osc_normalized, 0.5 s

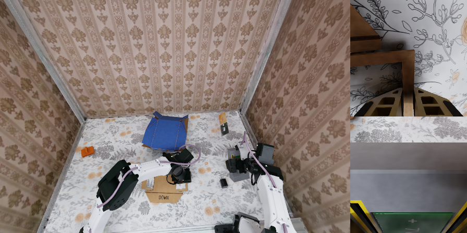R 269 -355 157, 62 12 -77, 17 -99 -1, 82. L 245 -107 16, -2 -36 -93, -10 -93 36, 10. Camera -89 -35 896, 67 -4 -74, -7 -100 -1

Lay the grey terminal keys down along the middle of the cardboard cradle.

[0.000, 0.000, 0.000, 0.000, 0.000, 0.000, 0.14, -0.003, 0.032, 0.036, -0.198, 0.027, 0.007, 0.89]
